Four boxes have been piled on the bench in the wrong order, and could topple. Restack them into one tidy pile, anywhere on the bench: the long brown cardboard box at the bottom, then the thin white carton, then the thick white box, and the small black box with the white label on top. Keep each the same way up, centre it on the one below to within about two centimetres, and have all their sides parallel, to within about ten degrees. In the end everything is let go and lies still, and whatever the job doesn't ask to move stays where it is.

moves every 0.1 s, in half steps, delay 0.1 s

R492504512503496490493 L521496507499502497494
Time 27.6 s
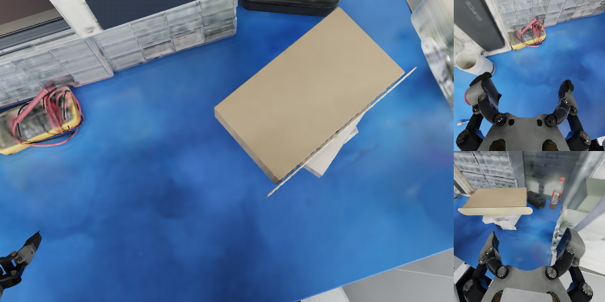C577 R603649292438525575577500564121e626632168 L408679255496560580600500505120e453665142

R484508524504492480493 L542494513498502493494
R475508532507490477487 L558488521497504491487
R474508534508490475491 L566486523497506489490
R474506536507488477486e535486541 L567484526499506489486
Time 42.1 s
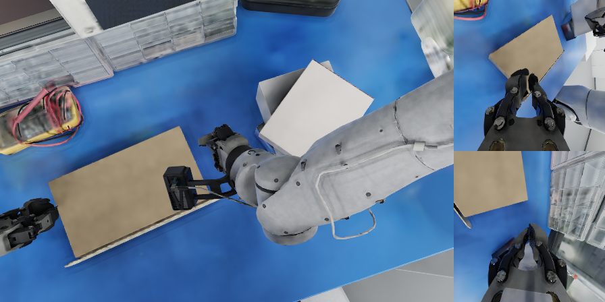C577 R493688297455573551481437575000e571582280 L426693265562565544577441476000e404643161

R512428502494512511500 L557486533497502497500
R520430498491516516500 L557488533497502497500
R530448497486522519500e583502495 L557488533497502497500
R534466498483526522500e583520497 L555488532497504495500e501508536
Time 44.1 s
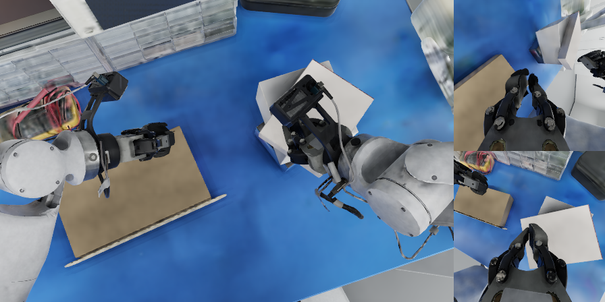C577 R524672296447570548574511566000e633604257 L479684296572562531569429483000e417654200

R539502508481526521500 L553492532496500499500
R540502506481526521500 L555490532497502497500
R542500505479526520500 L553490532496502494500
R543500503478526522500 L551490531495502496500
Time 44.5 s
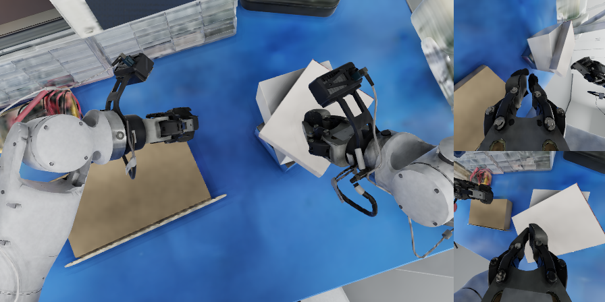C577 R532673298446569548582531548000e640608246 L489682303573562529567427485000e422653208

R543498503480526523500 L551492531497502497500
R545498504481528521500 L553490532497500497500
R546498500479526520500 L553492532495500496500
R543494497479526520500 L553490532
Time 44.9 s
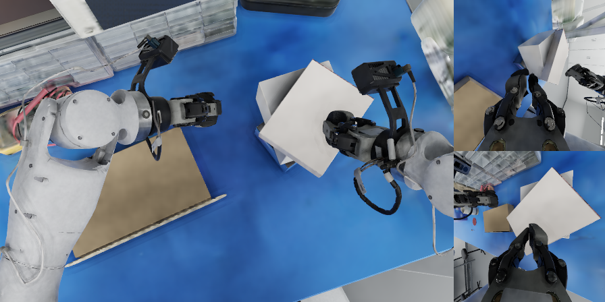C577 R541673297444568547583550526000e645613232 L499680309575561527565425487000e429652217

R545494498479526520500 L552490534497500497500
R544494495481526521500 L552490534495500496500
R542494493481526521500 L553492532495502496500
R539494489479526520500 L551490531495502496500
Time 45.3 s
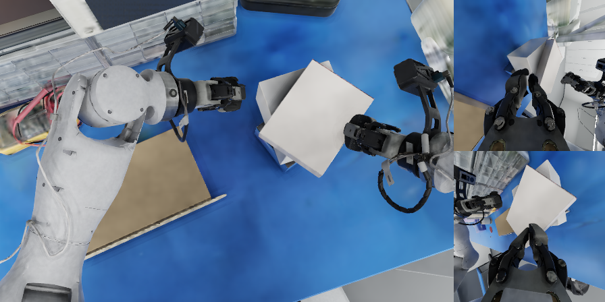C577 R549672296443567547577564502000e647617219 L510679316576560525563423489000e437649225

R523494493487516513500 L532492519
R519500493490512512500 L526494517
R516504488487514513500 L527496519499500497500
R520506490488514511500 L532494519
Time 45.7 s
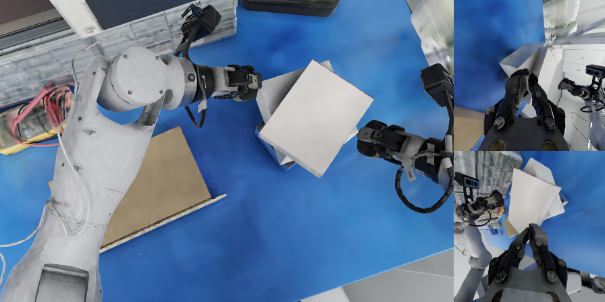C577 R554672294441566546569571486000e646620209 L517678320577559523562422491000e443646230

R513504492493510508500 L521496513
R509508492496506507500 L518496510499500497500
R503512490496504505500 L516496509
R503512490495504503500 L516496509
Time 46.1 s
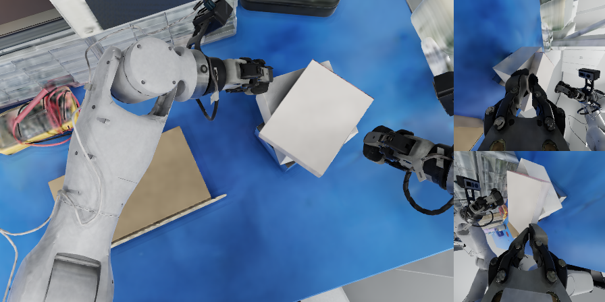C577 R557674293441565547564574478000e646621204 L521677322578558522561421492000e447644233

R502510494 L512494508
R502508494497502501500 L510496507
R502508494497502501500 L510496507498500499500
R504508495499504504500 L511496506
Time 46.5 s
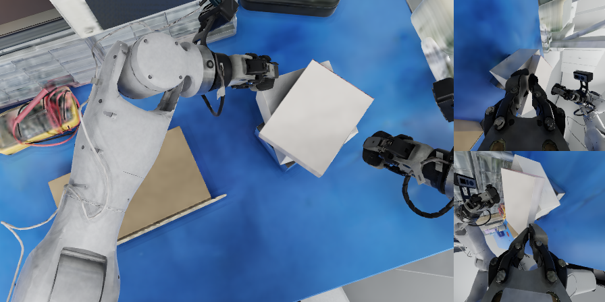C577 R557676291441566546563574475000e646621203 L523677324578558522561421492000e449642234

R501508496e495510488 L511496506
R503506497 L506498502
R500500500
hold
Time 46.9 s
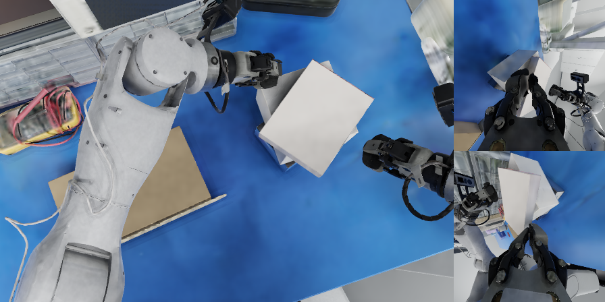C577 R558677290440565547561575474000e645622201 L525677325578558522561421493000e451641235

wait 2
R494518506 L508518496
R488538511 L513538492
R477536514 L524542478
R469526519 L531530474
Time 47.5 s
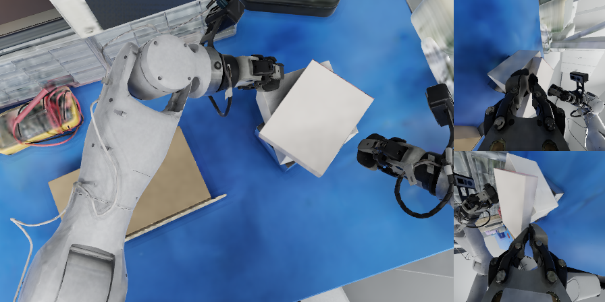C577 R556681292441565547561575474000e646622205 L526680324578558522561421492000e452643234

R472508516 L528512478
R484500510 L522504484
R490494505 L519500487
R490490505 L522498484
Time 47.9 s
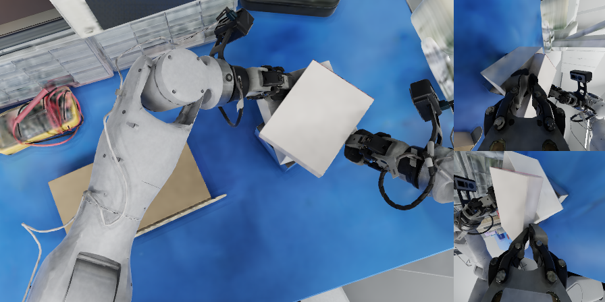C577 R552684294441566547561574473000e646622213 L530683321578558523561421493000e452646232

R491478503 L522486484
R491464503 L523472482
R490450505 L520460483499506496500
R490444505 L519452485499506496500
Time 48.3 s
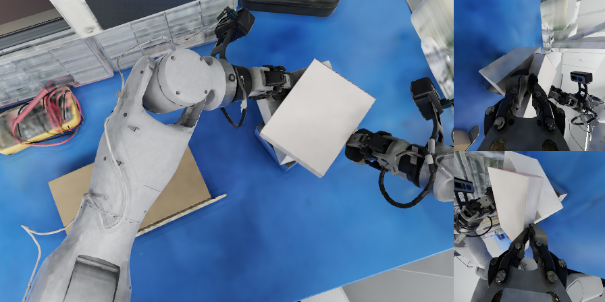C577 R552681294442568546562573471000e646622213 L530681321577559524562422494000e452646232

R490458505505498504500 L521466486499506496500
R490474505 L521482486499506496500
R491484503 L520492483499506497500
R491484503 L520492483499506497500
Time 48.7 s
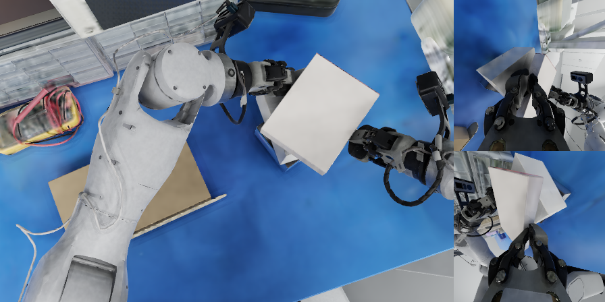C577 R552677295442567546562573472000e646623212 L530676321577559525562422494000e451646232

R491486503 L520492483499506497500
R491486503 L522494484497506497500
R491486503 L522494484497506497500
R491486503 L522494484499506496500
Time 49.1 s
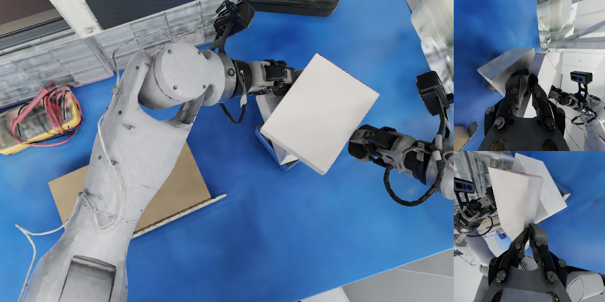C577 R552677295442567546562573472000e646623212 L530676321577559525562422494000e451646232

R491486503 L522494484499506496500
R491486503 L522494484499506496500
R491486503 L522494484499506497500
R491486503 L522494484497506497500
R479478502503494503500 L504484476497502497500
R467468498503488503500 L486474470499498496500
R453472495504482501500 L470480463499492496500
R445482495504480501500 L458490459499488496500
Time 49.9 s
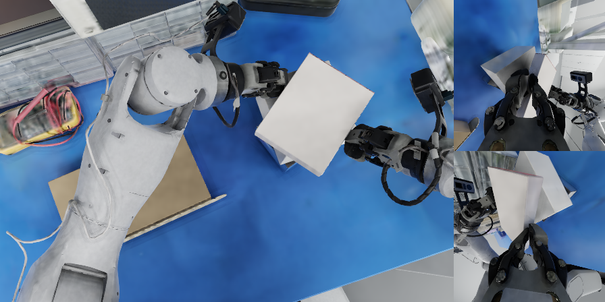C577 R548675294439567543563573474000e646622216 L525674319576559528562422497000e447648229

R442492492503480503500 L455498458499488496500
R442494492505480504500 L455502456499488496500
R442498492504480501500 L457504457499488497500
R441498494504478501500 L457506457499486497500
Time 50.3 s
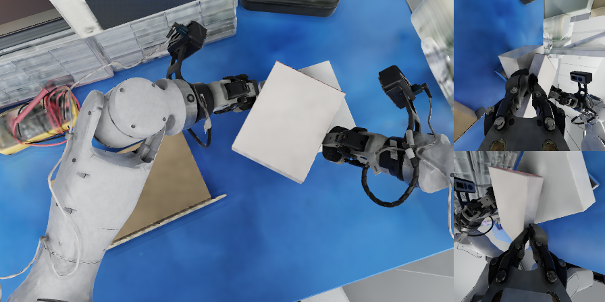C577 R538675292434567535566574483000e645616228 L512674314572559538562422505000e438655218

R441498494503478503500 L457504457499486496500e482534438
R442498492501480503500 L458504455499488496500e485532436
R442500492502480501500 L458506455497488495500
R439500493504478501500 L459506457497488495500
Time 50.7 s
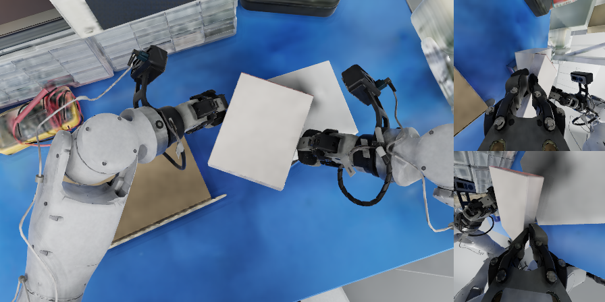C577 R528676290430567525567574492000e640608244 L499676309565559548561422513000e432660206

R439500493503478503500 L459504457499486496500
R437498493501478503500 L457504457499486496500
R438500491501478503500 L460504456499486496500
R436498490503478503500 L457506457497486495500
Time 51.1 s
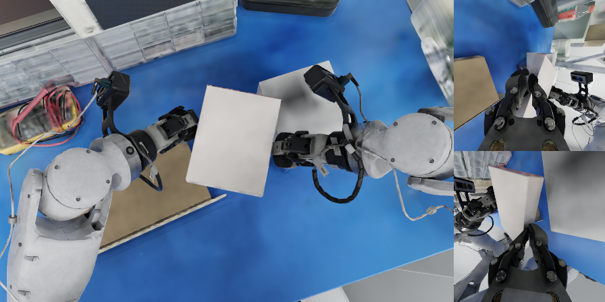C577 R517678288427567515568574502000e631601259 L486677303558559556559422521000e428663194

R434498489501480503500 L459506457497488495500
R433498491501480503500 L457506459499486496500
R432498491501478503500 L457506459499486496500e511512434
R432498489501478503500 L457506457499486496500e516512436
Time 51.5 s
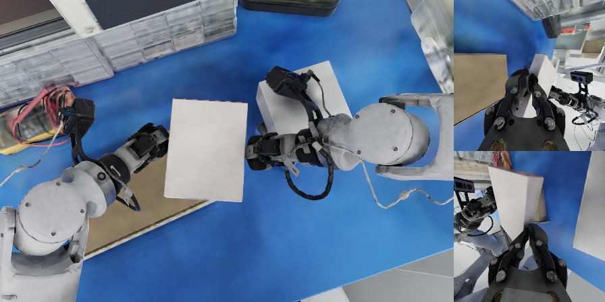C577 R506680287426567505567573511000e619598269 L473679297550558564555422528000e426665182

R430498488501478504500 L458506459499484496500
R428498488501478504500 L456506461499484496500
R426498487501478504500 L456506461499484496500
R427498485501478504500 L456506461499484496500
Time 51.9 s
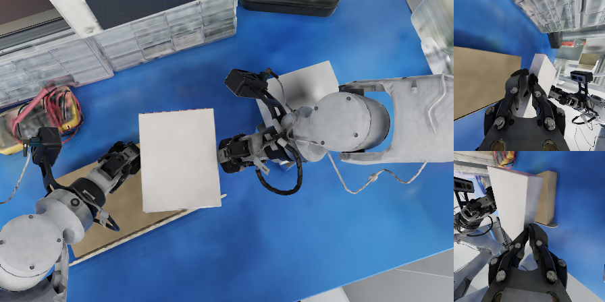C577 R494682285426567495565573521000e607597277 L460681290541558570550421536000e428666169

R427498485501478504500 L457506459499484496500
R425496484501478504500e417492524 L456506461499484496500
R423500484501478504500e412492520 L457510463499484496500
R426506483501478503500 L459514464499486496500
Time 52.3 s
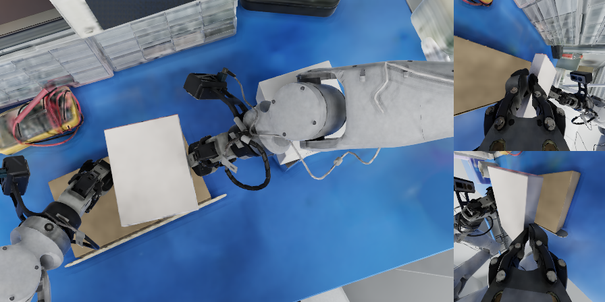C577 R481684283427567484561573530000e592598282 L447683284530558575545422543000e431665158

R432520482499480504500 L465526466501486496500
R434530483499480504500 L468536469501486496500e543502459
R447544483499486504500e421522504 L481552475499492496500e543504472
R459546485499490504500e431518499 L493554483500496494500
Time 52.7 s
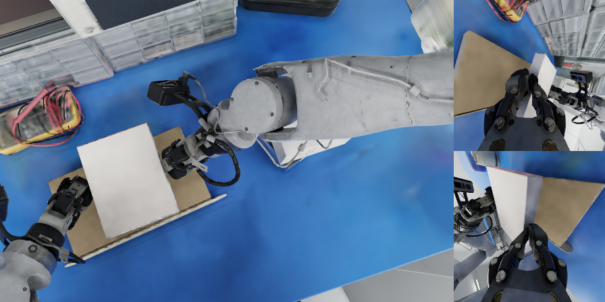C577 R470690282430567475557573538000e578601285 L436689278520558579540422548000e436664150

R475532486499492502500 L507540490500498494500
R481524488 L512532495
R483524486 L515530499
R486524485e466502495 L518532497
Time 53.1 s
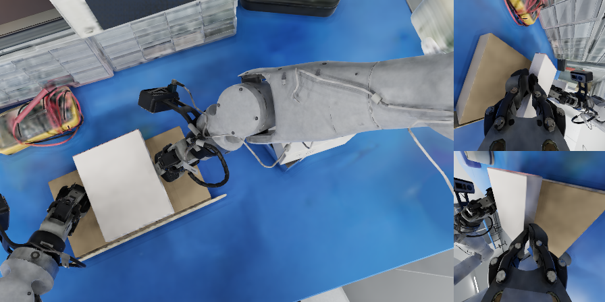C577 R467698282431567473555573540000e569604285 L433697276518558579537421549000e440665148

R488518486e462494494 L519526500
R489510488 L521520500
R488506490 L521514500
R487504489 L518512502
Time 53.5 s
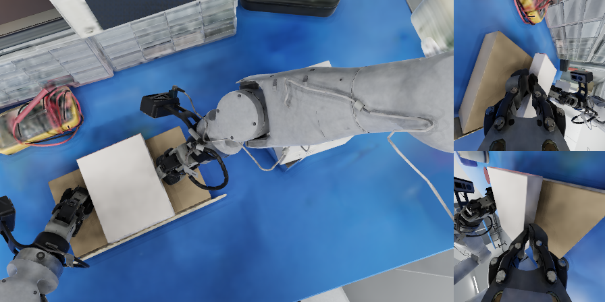C577 R467703281431567473555573540000e564605284 L433702276518558579537421549000e441665148

R487504489e472492495 L520512502
R488502490e468488494 L520510502
R488502490 L520508502
R488502490 L520508502
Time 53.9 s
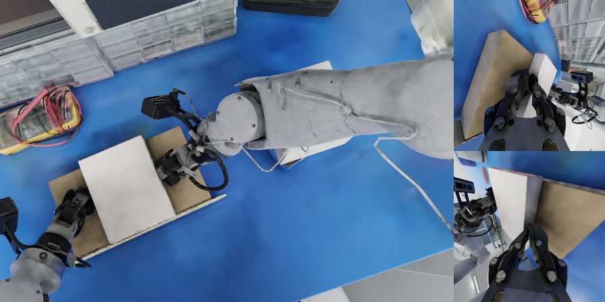C577 R467706281431567473555573540000e561605283 L433705275518558579537421549000e441665148

R488498490 L520504502
R488494490e486496498 L520500502
R488492490e487494496 L520498502
R488492490 L520498502
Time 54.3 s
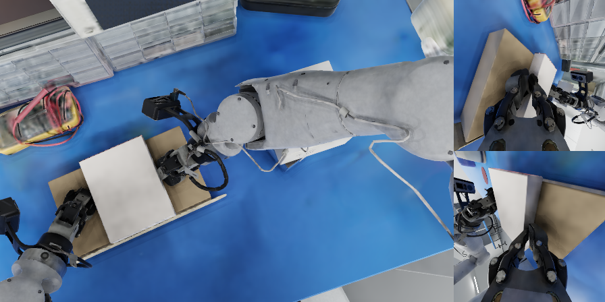C577 R467707281431567473555573540000e560605283 L433706275518558579537421549000e442665148

R488492490 L520498502
R488492490 L520498502
R488490490 L520498502
R488490490 L520498502
R497492497 L509498499
R507496504 L495500496
R518480508 L482486490
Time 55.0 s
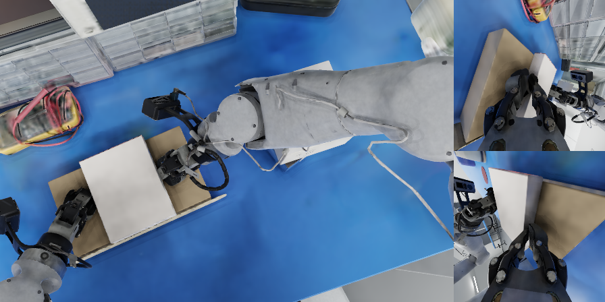C577 R467706281431566472555574540000e560604283 L433705275520558579537421549000e441665148

R529468514 L469474486
R520448511e513446498 L480458491
R507436504e506440494 L499450497499502502500
R502430501 L517446505501506504500
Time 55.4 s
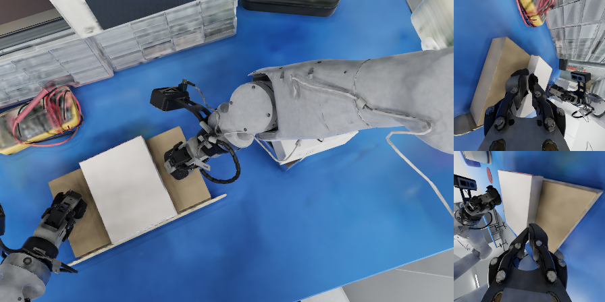C577 R471699283430566472554574539000e563598283 L430699274521558579537421548000e439664147

R506430502 L524448510501506504500
R517430507504500501500 L537454516500510506500
R525434512506500500500 L544462518501514509500
R541448517509502499500 L552474521501516509500
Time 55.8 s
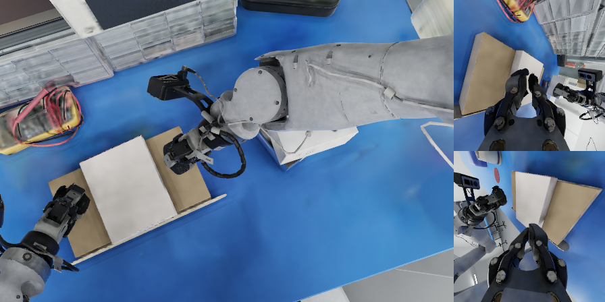C577 R473686284430566473554574541000e568587282 L436690276523559577542422547000e436663149

R550460520509502499500 L555482520502514507500
R560474523509504499500e559472492 L557488520502516507500e496508526
R561482526511504499500e562480490 L557492520501516509500
R564490525511504499500 L558492523502516507500
